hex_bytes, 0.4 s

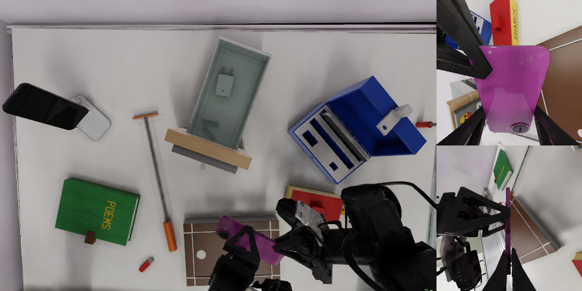R 113 439 -237, -79 54 -30, 38 81 45, 8. L 42 461 -240, 36 83 44, -23 53 -82, 71. Camera 599, -2 100 -8, 100 2 0

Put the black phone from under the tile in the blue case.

7FE80A80780280681FFFF7FE80D7FF7F17F480F5A2
